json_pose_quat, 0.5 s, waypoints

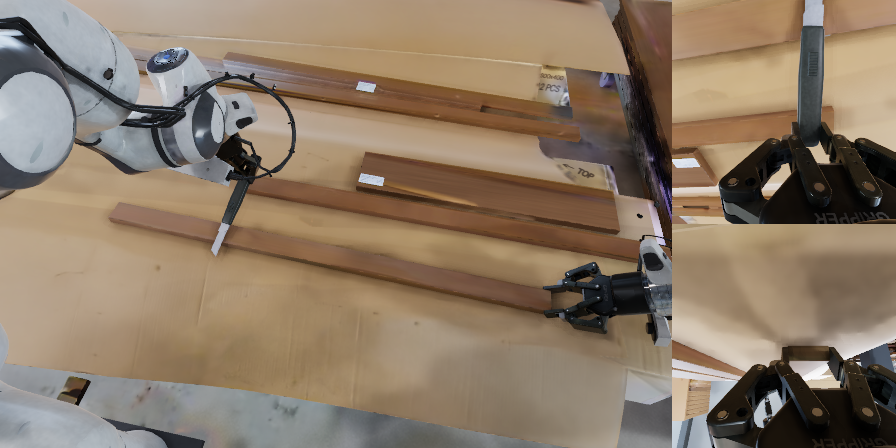R 447 -359 18, 4 77 -64, -100 5 0, 49. L 595 313 85, 18 -13 -98, 20 98 -9, 28. Camera 6 -20 812, 56 12 -82, 20 -98 -1
{"right": {"position": [0.447, -0.359, 0.018], "rotation": [0.308, -0.627, 0.654, 0.291], "gripper": 0.049}, "left": {"position": [0.595, 0.313, 0.085], "rotation": [0.097, 0.098, 0.989, -0.054], "gripper": 0.028}}

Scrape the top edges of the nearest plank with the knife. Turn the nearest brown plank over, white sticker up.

{"right": {"position": [0.446, -0.358, 0.015], "rotation": [0.307, -0.625, 0.656, 0.292], "gripper": 0.009}, "left": {"position": [0.587, 0.228, 0.090], "rotation": [0.116, 0.068, 0.987, -0.082], "gripper": 0.000}}
